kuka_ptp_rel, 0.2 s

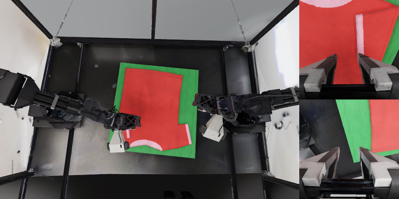R joints 9 -25 22 -10 90 -64, -7 -218 253, 15 7 -99, 27 96 11, 32. L joints -14 -3 25 4 57 70, -78 105 141, 0 -21 -98, -7 98 -21, 35. Camera -148 14 962, 23 0 -97, 3 -100 1

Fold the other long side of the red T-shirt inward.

R: PTP_REL {A1 -2.29, A2 -7.28, A3 8.22, A4 4.31, A5 -1.18, A6 -7.90}
R: GRIP(33.0)
L: PTP_REL {A1 0.30, A2 -0.01, A3 -0.07, A4 -0.25, A5 -0.04, A6 0.26}
L: GRIP(36.1)
